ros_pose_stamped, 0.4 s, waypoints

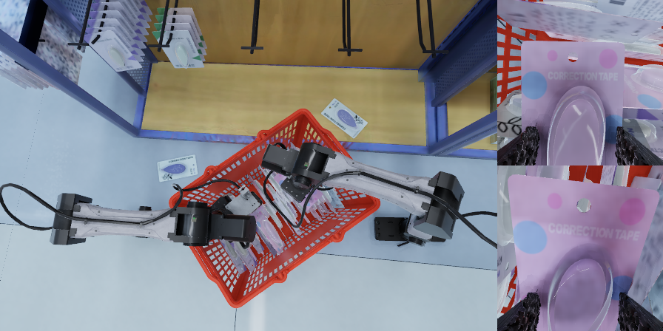R 113 -67 142, -5 0 -100, 77 -64 -4, 53. L 29 102 151, 21 -25 -95, -74 -67 2, 53. Camera -6 2 978, 20 9 -97, 2 -100 -9
right_pose: {position: {x: 0.1134, y: -0.0672, z: 0.1425}, orientation: {x: -0.905, y: -0.426, z: 0.023, w: 0.012}}
right_gripper: {position: 0.0531}
left_pose: {position: {x: 0.0295, y: 0.1017, z: 0.1511}, orientation: {x: 0.902, y: -0.399, z: 0.147, w: 0.075}}
left_gripper: {position: 0.0532}

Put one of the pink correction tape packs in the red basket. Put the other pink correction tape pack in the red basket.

right_pose: {position: {x: 0.1178, y: -0.0752, z: 0.1520}, orientation: {x: -0.903, y: -0.430, z: 0.006, w: -0.003}}
right_gripper: {position: 0.0541}
left_pose: {position: {x: 0.0345, y: 0.1050, z: 0.1519}, orientation: {x: 0.905, y: -0.392, z: 0.155, w: 0.062}}
left_gripper: {position: 0.0536}
